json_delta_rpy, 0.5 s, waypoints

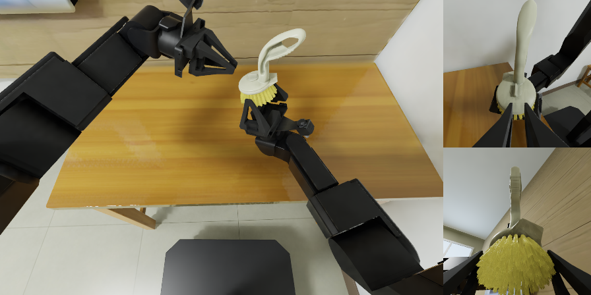R 519 -48 282, 14 36 92, 85 -52 7, 73. L 539 12 327, -34 -92 -22, -94 35 1, 13. Base. Camera 217 25 578, 49 1 -87, 1 -100 0

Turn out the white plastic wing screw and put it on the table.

{"right": {"grip": 0.32}, "left": {"position": {"x": -6.5, "y": -25.0, "z": 2.5}, "rotation": {"roll": -0.5, "pitch": -0.9, "yaw": -2.0}, "grip": 0.14}, "base": {"forward": -0.2, "left": -0.1, "turn_left": 0.0}}
